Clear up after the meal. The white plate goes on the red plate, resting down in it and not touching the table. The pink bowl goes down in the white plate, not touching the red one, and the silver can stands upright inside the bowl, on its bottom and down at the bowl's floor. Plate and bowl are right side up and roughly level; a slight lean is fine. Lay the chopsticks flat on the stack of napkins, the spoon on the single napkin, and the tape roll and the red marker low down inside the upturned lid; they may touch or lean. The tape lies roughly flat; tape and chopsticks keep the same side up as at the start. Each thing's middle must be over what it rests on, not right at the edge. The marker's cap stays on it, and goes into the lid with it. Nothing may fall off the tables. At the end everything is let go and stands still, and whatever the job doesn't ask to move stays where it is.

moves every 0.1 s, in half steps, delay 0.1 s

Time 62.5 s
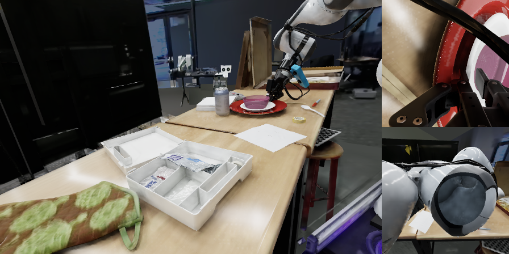C520 R586565488439570462440428464017e620469405

R499494508
R498496507
R498496504
hold
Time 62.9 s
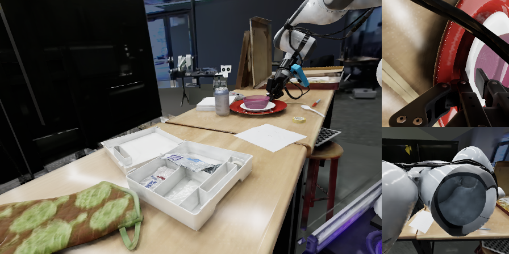C520 R586564489439570463440429464017e620469405

R512482508
R527464517
R535456518508492494500
R539456517516484485500
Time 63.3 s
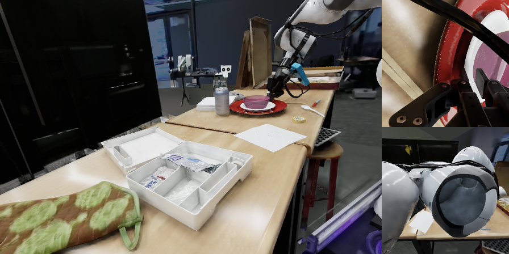C520 R588562491439571464440429463017e620469405

R542466510523476477518
R540472502528470470518
R542478498531468468514
R545484495534468465500
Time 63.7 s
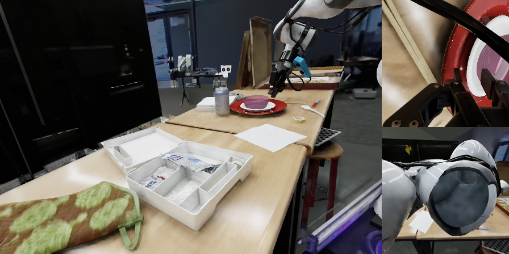C520 R594558495450580466438440449034e620467404

R547490488534468465500
R551494480535468467500
R551496475535466467500
R552496472535466467500
